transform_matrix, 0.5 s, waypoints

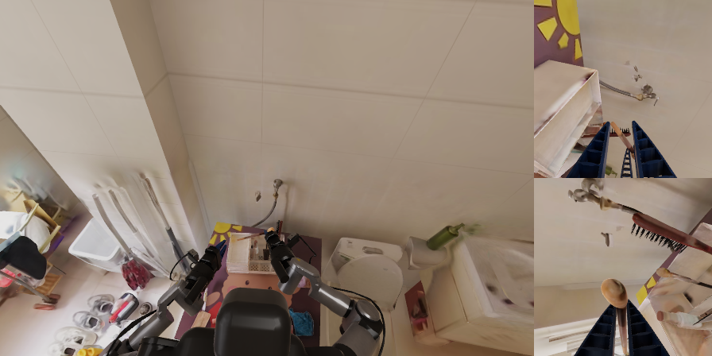R 539 -35 215, 84 39 -38, -27 -32 -91, 11. L 478 143 200, 92 -29 -28, 32 8 95, 25. Camera -69 -50 1229, 68 2 -73, 6 -100 3
right matrix: 0.474 -0.267 0.839 0.539 -0.865 -0.319 0.387 -0.035 0.165 -0.909 -0.382 0.215; gripper: 0.011
left matrix: 0.248 0.316 0.916 0.478 0.955 0.079 -0.286 0.143 -0.163 0.945 -0.282 0.200; gripper: 0.025

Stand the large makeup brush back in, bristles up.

right matrix: 0.606 -0.096 0.789 0.586 -0.533 -0.786 0.314 -0.033 0.591 -0.611 -0.528 0.270; gripper: 0.000
left matrix: 0.248 0.317 0.915 0.477 0.955 0.080 -0.287 0.144 -0.164 0.945 -0.283 0.199
